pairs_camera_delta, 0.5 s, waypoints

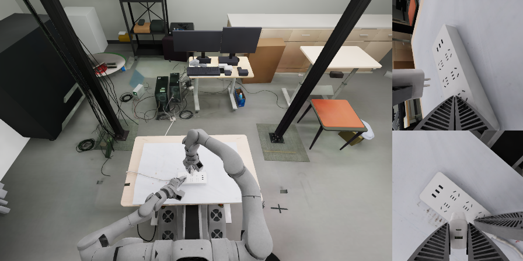R -32 281 1244, -1 61 79, -77 50 -40, 31. L -82 343 1287, 45 -18 88, -32 88 35, 0. Camera 1260, 1 -62 -78

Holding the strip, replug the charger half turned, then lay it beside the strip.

R: position x=-2 y=+4 z=+0 rotation rx=+0.1 ry=-23.7 rz=-30.5 grip=-30 | L: rotation rx=-0.3 ry=-0.1 rz=+0.1 grip=+1
